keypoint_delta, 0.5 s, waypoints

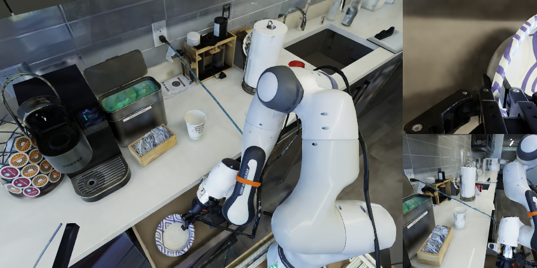R -61 951 310, -48 82 -32, -64 -58 -50, 14. Camera 1021, 0 77 63, 100 0 0

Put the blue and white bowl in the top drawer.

R500528486497495487503498492
